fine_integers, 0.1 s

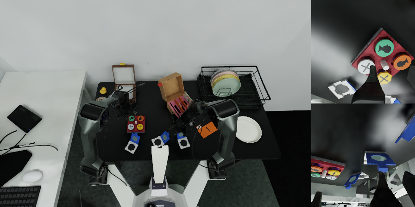R 218 -97 98, -22 51 -83, -91 -42 -2, 29. L 333 153 98, -4 -10 -99, 58 -81 6, 51. Camera -167 10 1078, 51 -2 -86, -5 -100 -1
21797,-9710,9795,-22989,14606,6886,2897,33347,15347,9841,29095,9251,-1037,5110

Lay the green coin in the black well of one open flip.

21784,-9712,9787,-22988,14610,6892,2998,34239,15344,8453,29831,8335,-507,4996
